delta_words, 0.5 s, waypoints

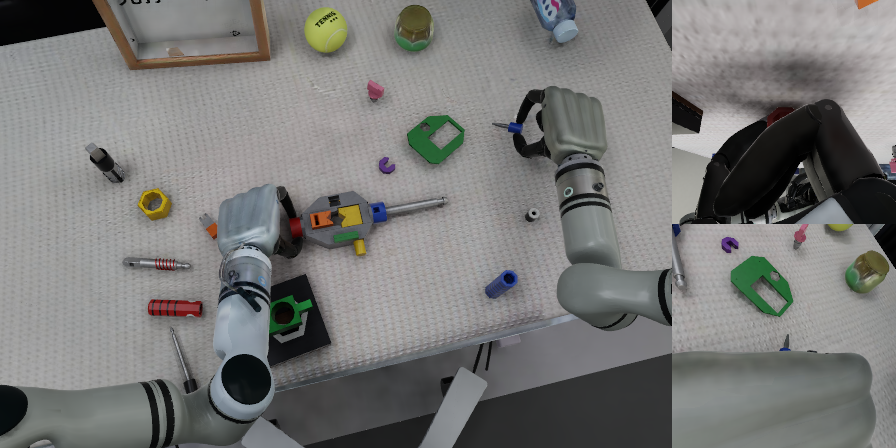R 270 732 397, -58 74 32, 16 -28 94, 13, tips -14 99 105, -32 113 131, -29 87 77, -41 86 60, -60 81 54. L -54 754 250, 69 71 15, -21 0 98, 28, tips 16 94 111, 42 117 138, 36 84 80, 49 85 63, 64 81 53. Camera 770, 0 95 32, 100 0 0

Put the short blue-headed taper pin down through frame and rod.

R left 70 up 22 near 40 tipaway 6 ccw 22 tipright 24 close 13t500500500 L right 0 tipaway 0 close 28t500500501i500500500
